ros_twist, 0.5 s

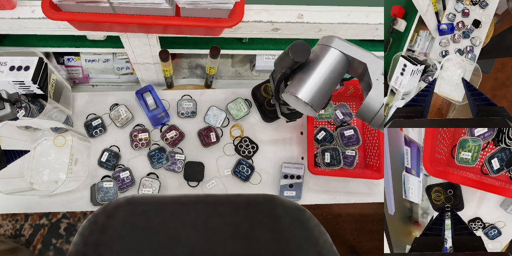R 376 -225 53, 15 -4 -99, -97 -21 -14, 13. L 271 303 222, 15 -38 -91, -93 -37 0, 67. Camera 148 -20 887, 19 0 -98, -2 -100 0

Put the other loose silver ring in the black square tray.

right_twist: {linear: {x: 0.004, y: 0.002, z: -0.054}, angular: {x: 0.01, y: 0.00, z: 0.00}}
right_gripper: {position: 0.000}
left_twist: {linear: {x: 0.000, y: 0.000, z: 0.000}, angular: {x: 0.00, y: 0.00, z: 0.00}}
left_gripper: {position: 0.066}
